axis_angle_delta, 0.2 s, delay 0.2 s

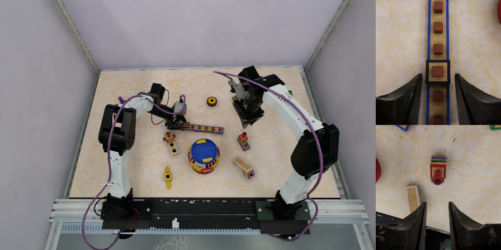R 313 -181 153, 17 11 -98, 44 -90 -2, 30. L 379 83 36, -11 -85 -52, -99 13 0, 43. Camera -157 25 959, 50 4 -87, 1 -100 -4

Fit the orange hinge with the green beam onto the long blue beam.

right position: 1.0 -0.5 -0.2; rotation: -0.27 0.00 0.96 11.8; gripper: 5.3
left position: -1.1 2.0 1.9; rotation: 0.01 0.95 -0.32 3.3; gripper: 4.4
